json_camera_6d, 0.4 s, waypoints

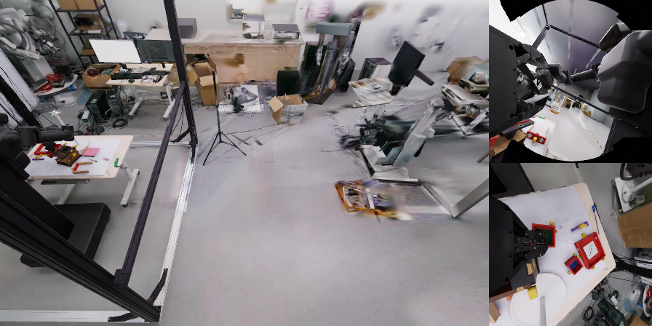R -1837 -120 2252, -44 42 79, 44 -66 60, 5. L -1884 -165 2027, 97 -11 -24, 19 91 36, 75. Camera 1713, 0 -67 -74
{"right": {"position": [-1.837, -0.120, 2.252], "rotation": [-0.782, -0.615, -0.102, 0.445, -0.664, 0.600], "gripper": 0.005}, "left": {"position": [-1.884, -0.165, 2.027], "rotation": [-0.177, 0.398, -0.900, 0.192, 0.911, 0.365], "gripper": 0.075}}

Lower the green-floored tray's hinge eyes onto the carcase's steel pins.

{"right": {"position": [-1.837, -0.117, 2.256], "rotation": [-0.778, -0.618, -0.111, 0.443, -0.666, 0.600], "gripper": 0.000}, "left": {"position": [-1.885, -0.165, 2.027], "rotation": [-0.179, 0.396, -0.901, 0.191, 0.912, 0.362], "gripper": 0.075}}
